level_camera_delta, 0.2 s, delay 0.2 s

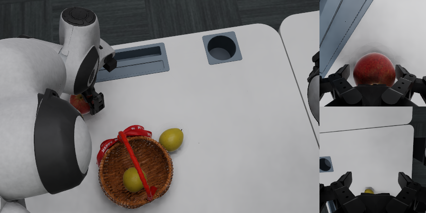R 309 709 306, -2 100 3, 10 3 -99, 85. L -212 1002 432, -14 98 -16, 73 -1 -68, 85. Camera 1033, 0 92 38, 100 0 0

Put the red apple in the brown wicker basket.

L500496496501500500442
